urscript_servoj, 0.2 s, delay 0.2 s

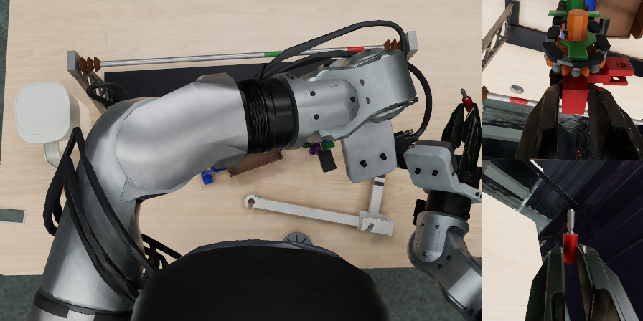R joints -10 -47 41 0 10 -2 -55, 291 -252 184, 97 -25 1, -19 -73 65, 9. L joints -115 7 -98 26 -4 11 -75, 296 -74 231, 25 9 -96, -34 94 0, 20. Camera 109 20 821, 18 0 -98, 2 -100 0
servoj([-0.1769, -0.8130, 0.7072, 0.0070, 0.1778, -0.0266, -0.9683]) # right
rq_move(226) # right
servoj([-2.0059, 0.1257, -1.7141, 0.4464, -0.0617, 0.1882, -1.3042]) # left
rq_move(192) # left

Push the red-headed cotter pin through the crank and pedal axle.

servoj([-0.2601, -0.8286, 0.8455, 0.1324, -0.0765, -0.0542, -0.9378]) # right
rq_move(255) # right
servoj([-2.0025, 0.1244, -1.7174, 0.4673, -0.0590, 0.1610, -1.3043]) # left
rq_move(255) # left
